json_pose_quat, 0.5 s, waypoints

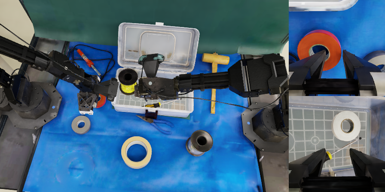R 80 -32 90, 40 -29 -87, 0 -95 32, 40. L 33 228 33, 0 -10 -99, -100 0 0, 24. Camera -320 13 849, 44 2 -90, 9 -100 2
{"right": {"position": [0.080, -0.032, 0.090], "rotation": [0.159, 0.966, 0.035, 0.200], "gripper": 0.040}, "left": {"position": [0.033, 0.228, 0.033], "rotation": [0.036, 0.705, -0.707, 0.035], "gripper": 0.024}}

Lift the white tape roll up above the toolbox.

{"right": {"position": [0.103, -0.039, 0.066], "rotation": [0.156, 0.967, 0.036, 0.200]}, "left": {"rotation": [0.035, 0.705, -0.708, 0.035], "gripper": 0.006}}
